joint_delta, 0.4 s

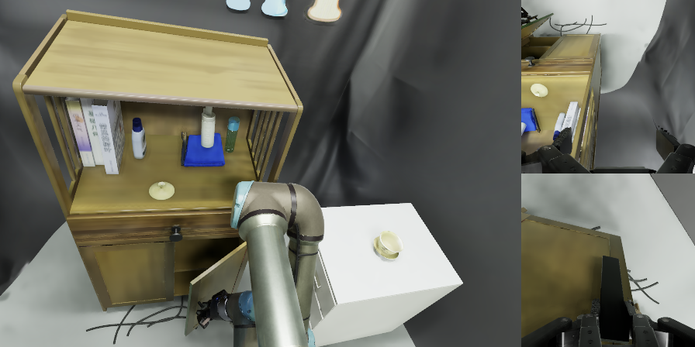R joints 86 2 124 -236 -67 -47, 385 -93 -355, 34 37 -87, -74 68 1, 28. L joints 71 -128 112 -105 -82 -14, 374 360 437, 51 -2 -86, 2 100 -1, 88. Camera -2 2 711, 67 -28 -68, -19 -96 20

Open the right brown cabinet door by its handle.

R442505525527538362472
